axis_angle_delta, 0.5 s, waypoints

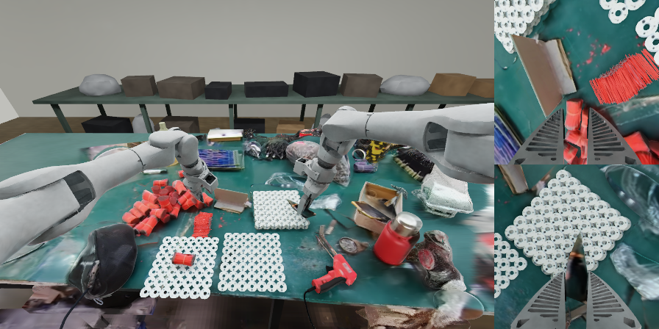R 624 -204 72, 11 12 -99, 67 -74 -2, 39. L 699 203 77, 33 -5 -94, -76 58 -30, 43. Base. Camera 50 25 666, 83 0 -55, -1 -100 0

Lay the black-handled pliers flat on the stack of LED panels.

right position: 2.3 7.6 -0.4; rotation: 0.03 -0.14 0.99 9.1; gripper: 2.7
left position: 0.3 -0.1 0.4; rotation: -0.25 -0.97 -0.06 0.3; gripper: 4.3
base: 0.0 0.0 0.0
